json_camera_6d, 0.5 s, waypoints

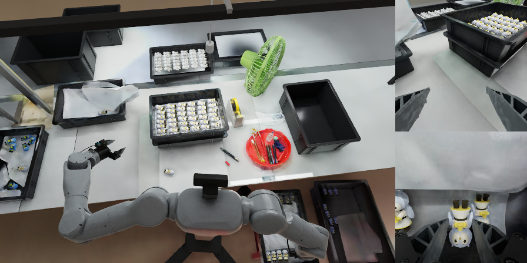R 606 736 1336, 24 59 77, 97 -20 -15, 28. L -434 77 1241, 46 -33 82, 83 48 -27, 78. Camera 1305, 0 -47 -88
{"right": {"position": [0.606, 0.736, 1.336], "rotation": [-0.070, -0.781, 0.621, 0.969, -0.202, -0.145], "gripper": 0.028}, "left": {"position": [-0.434, 0.077, 1.241], "rotation": [0.309, -0.812, -0.495, 0.832, 0.483, -0.273], "gripper": 0.078}}

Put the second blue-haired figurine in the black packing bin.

{"right": {"position": [0.605, 0.743, 1.350], "rotation": [-0.067, -0.783, 0.619, 0.969, -0.199, -0.147], "gripper": 0.000}, "left": {"position": [-0.434, 0.077, 1.241], "rotation": [0.309, -0.812, -0.495, 0.832, 0.483, -0.273], "gripper": 0.078}}
